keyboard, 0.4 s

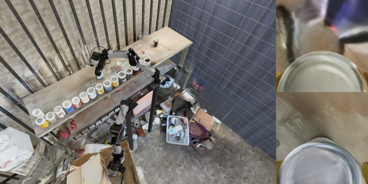R -382 1139 1064, -40 91 4, 12 0 99, 94. L -192 1509 233, -15 88 -46, -96 -1 29, 93. Camera 1816, 0 81 58, 100 0 0

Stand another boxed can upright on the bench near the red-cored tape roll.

R> x1 L> a1 s1
